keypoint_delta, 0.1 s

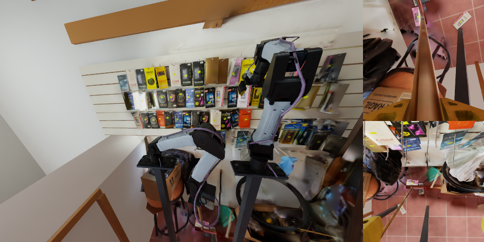R 408 101 635, 6 87 49, 99 1 -14, 82. L 49 677 401, 9 96 25, -43 26 -86, 22. Camera 672, -3 36 93, 100 7 0

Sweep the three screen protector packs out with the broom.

R500500500495500500504500499 L471491468478498491460516454
